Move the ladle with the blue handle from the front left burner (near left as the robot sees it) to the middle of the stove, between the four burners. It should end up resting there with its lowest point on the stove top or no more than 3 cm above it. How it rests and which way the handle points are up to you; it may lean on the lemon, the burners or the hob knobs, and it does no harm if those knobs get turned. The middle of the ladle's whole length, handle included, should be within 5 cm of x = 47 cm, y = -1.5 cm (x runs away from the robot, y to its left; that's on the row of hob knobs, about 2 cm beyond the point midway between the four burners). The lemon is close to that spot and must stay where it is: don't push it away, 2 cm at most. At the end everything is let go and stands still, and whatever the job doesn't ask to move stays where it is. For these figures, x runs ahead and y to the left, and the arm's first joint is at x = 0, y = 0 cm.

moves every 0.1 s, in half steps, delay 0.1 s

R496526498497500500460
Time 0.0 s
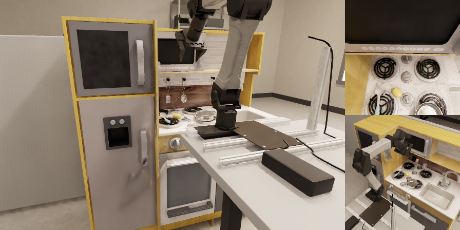C516 R519510491476569568595500532073

R490550497494498499460
R485580493489498498471
R481602487482498498492
R480602489482498498509
R478602493481498497500
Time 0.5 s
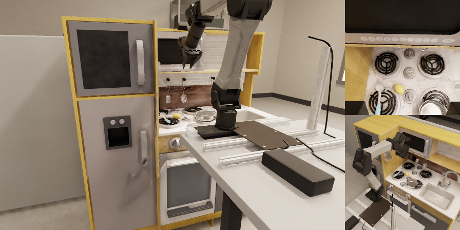C516 R516520490476573564594502534032

R475604493481498497500
R474602491481498497500
R475604488481498497500
R475604488478500496500
R475600488481500497500
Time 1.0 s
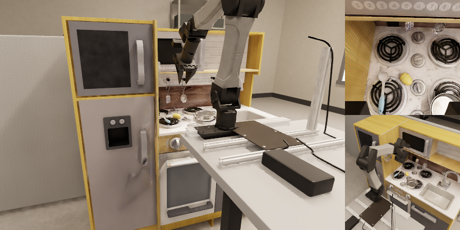C516 R511538489475580554593504536031

R471600486481500497500
R469600483481500497500
R469596483481500497500
R466596482482500495500
R467588481485500496500
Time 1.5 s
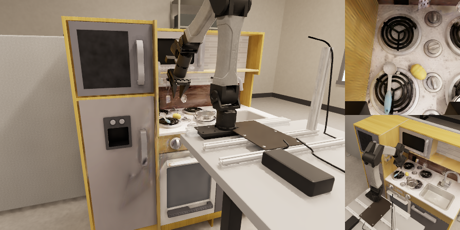C516 R505554487476586544592507537031

R469580480488500496500
R477568482488502496500
R483556483490504497500
R487548485493504497500
R488542486
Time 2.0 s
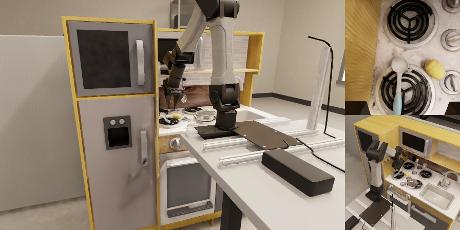C516 R498564485476589539592508538031

R491540484
R495540482495502496500
R498540480494502495500
R501540480494502495500
R501540480494502495500
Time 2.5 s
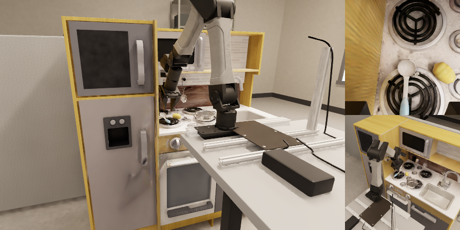C516 R495566485475588540592509538031

R503536481494502495500
R508532480494502495500
R511530480494502495500
R512528482494502495500
R512528482493502493500
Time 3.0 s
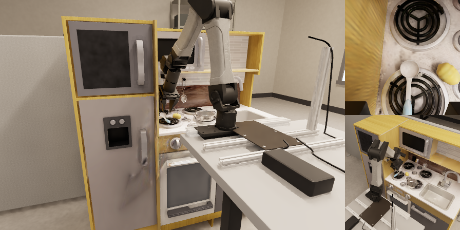C516 R494568485475588540592509538031

R513528481493502493500
R511524480493500493500
R509514484495500496500
R504504495
hold
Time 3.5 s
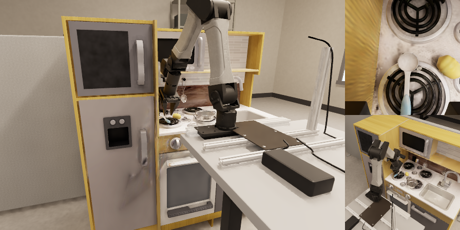C516 R495571483477590538593508537031

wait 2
R503514500
R501526502
R501528502
R500528503
R496520508
R494518512505500504500
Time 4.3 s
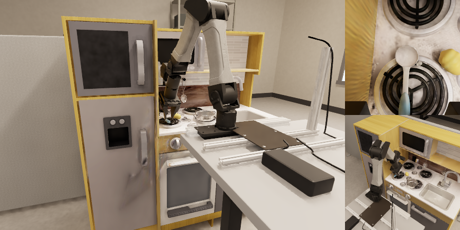C516 R496576481479591536593507537031

R494512512
R495512511
R495512511
R495514511
R496514508
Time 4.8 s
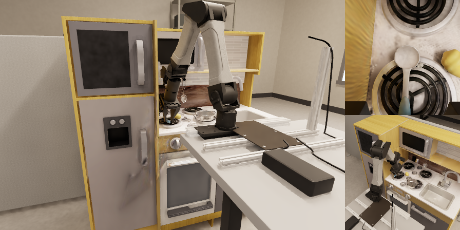C516 R496579482478590537593507537031

R496516508
R496516508
R496514508
R496514508504500502495
R496516508504500502495
R496514508504500502495
R492514506502498503495
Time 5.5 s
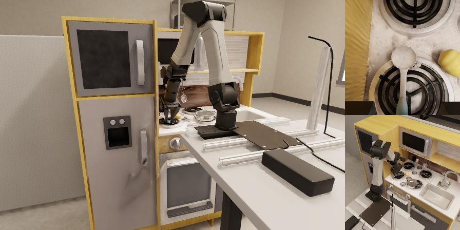C516 R497579482480590538593506536024

R492514506502498503495
R492514506501498504495
R488514504500498507495
R486514505500498507495
R486514505500496507495
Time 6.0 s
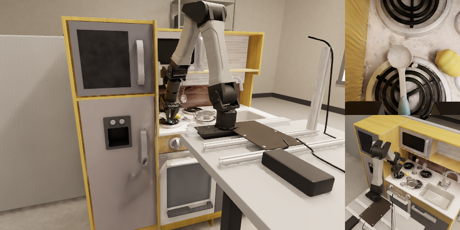C516 R498579483482590539593504535015

R485514503500496507495
R485514503500496507495
R485514503500496507508
R485514503500496507500
R485512503500496507500
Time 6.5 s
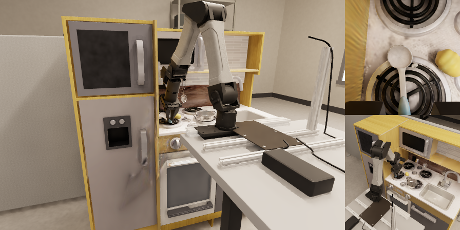C516 R498579483481590539593504535015

R485514503500496507500
R485514503500496507500
R485514503500496507500
R485514503500496507500
R485514503500496507500
R491494509503496508500
R498476514504494509500
R514454534512492514500
R528434554519488516500
R542430573527484518500
R540438582531482517500
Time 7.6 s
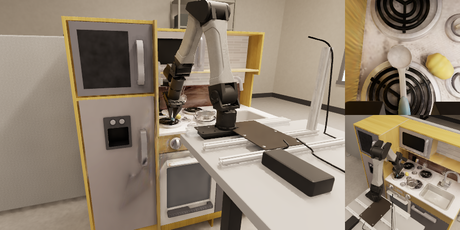C516 R503574488477588542593507536015

R526456565526480513500
R526470562526478513500
R528474568529476514500
R523478564526478513500
R526490572524482510500
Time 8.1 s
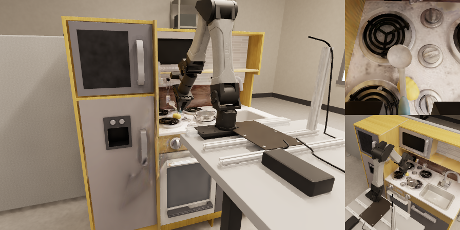C516 R512570500468579552590509542015

R524504573520482508500
R518504568517484507500
R513502571517486507500
R508500570516488506500
R501502565515488504500
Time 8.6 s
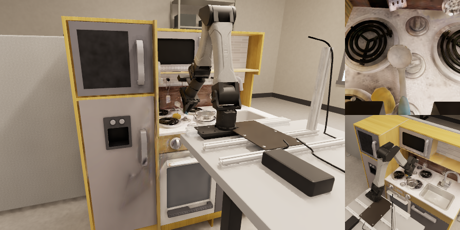C516 R518576509464577553589510545015

R499504547512490504500
R496504532512492504500
R494504526512494504500
R493504525512494504500
R495502521510494503500
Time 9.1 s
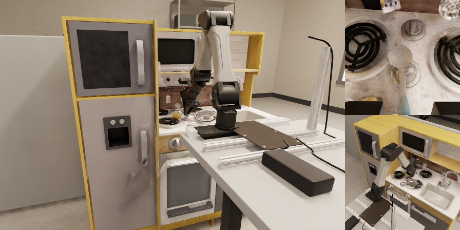C516 R518579512463576554588509547015

R495504518508494501500
R496506515507494503500
R496504515507494503500
R496506512506494501500
R497506510506496501500
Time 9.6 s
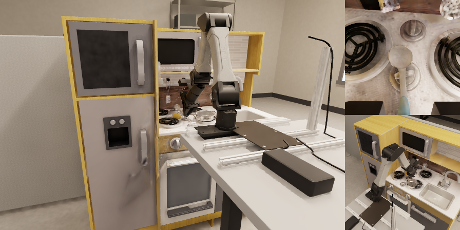C516 R518581514462575555587509548015

R497508510504496502500
R497510507
R498508504
R498506501
R499506498
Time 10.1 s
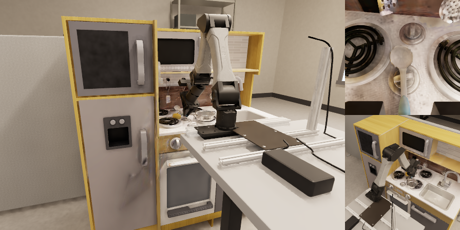C516 R518582515462573557587508548015

R499506498
R499506498
R499506498
R499506498
R499506496
R499506496
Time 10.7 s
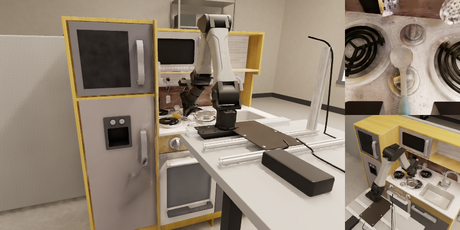C516 R518582515461572557587508549015

R499504496
R499504496
R499504496
R499504496
R501504494497500500514
R501504494497500500510
hold
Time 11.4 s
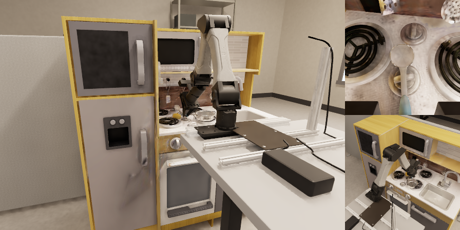C516 R518583514460573555586509550029

R500500500
R500500500500500500505
R500500500500500500505
R499498498
R502498499
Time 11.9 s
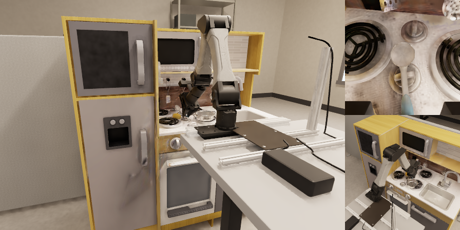C516 R518583514460573555586509550027

R503496498
R503494498
R502492496
R502490496
R504490495
R506474491
R509460484
R516434464
R522408451
R529396433
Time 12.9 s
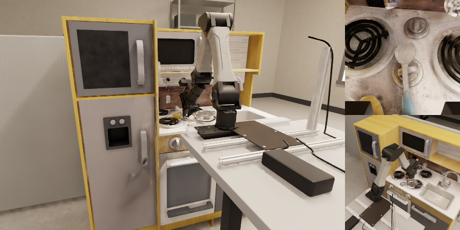C516 R519578509460575552586511550027

R536394429507500500500
R533410435508500501540
R526426443508498501540
R515452465507498500533
R506470484507498500511
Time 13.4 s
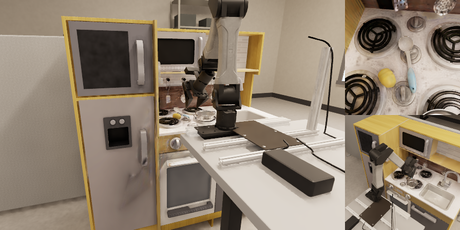C516 R525564495461575553587511549070

R502480499507498500500
R501480504510498500500
R500478510513500501500
R501476512513500501500
R500476514513500501500
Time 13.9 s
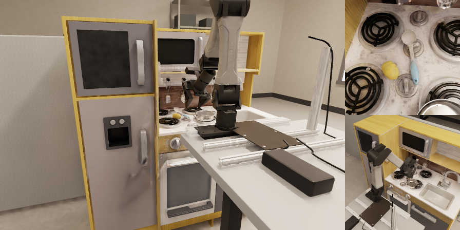C516 R525564493460576551586512549072

R501476519513500501500
R500484514510500500500
R500492510
R499498506
hold
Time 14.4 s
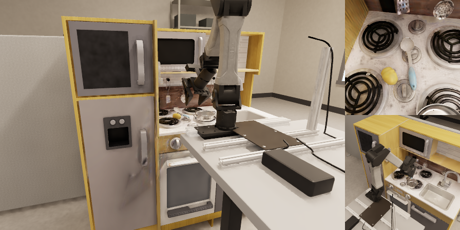C516 R525561496460573555586509550072

hold
hold
hold
hold
hold
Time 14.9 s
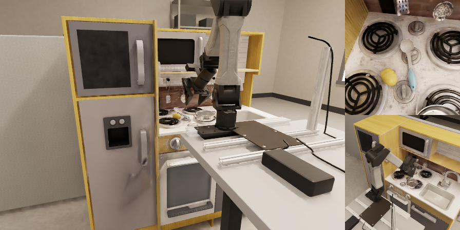C516 R525561496460573555586509550072

hold
hold
hold
hold
hold
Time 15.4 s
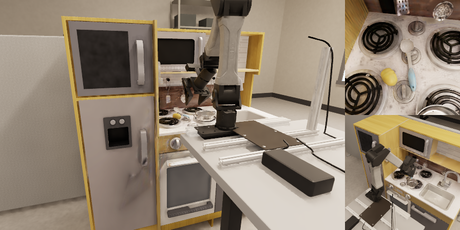C516 R525561496460573555586509550072

hold
hold
hold
hold
hold
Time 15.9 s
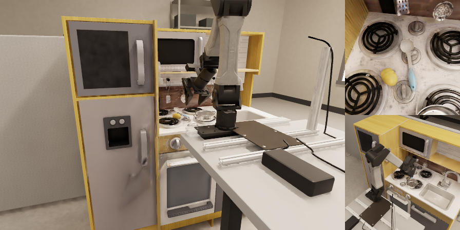C516 R525561496460573555586509550072

done
